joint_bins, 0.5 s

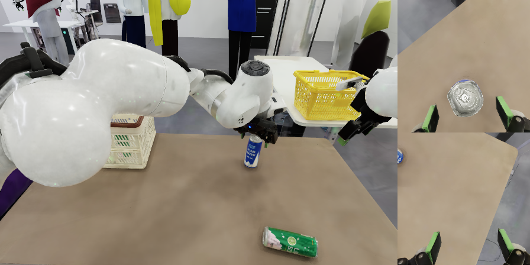R joints 2 -28 -8 -147 -5 137 -25, 465 -456 217, 30 -4 -95, 40 -90 17, 88. L joints -49 35 1 -82 12 141 -22, 555 -187 127, 35 -22 -91, -53 -85 0, 87. Camera -89 15 612, 82 0 -58, 2 -100 2

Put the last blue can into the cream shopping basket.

128 128 128 128 128 128 128 255 128 139 129 135 128 133 128 139
